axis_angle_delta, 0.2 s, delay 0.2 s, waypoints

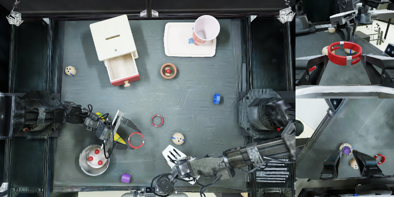R -186 -95 51, -17 19 -97, 73 69 1, 37. L -95 51 103, -42 -90 -14, -91 42 0, 56. Camera 3 -6 849, 8 1 -100, 0 -100 -1

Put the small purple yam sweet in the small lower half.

right position: 0.0 -0.1 -0.2; rotation: -0.48 -0.26 0.84 0.5; gripper: 0.0
left position: 0.0 0.0 0.0; rotation: 0.06 -0.31 -0.95 0.2; gripper: 1.6
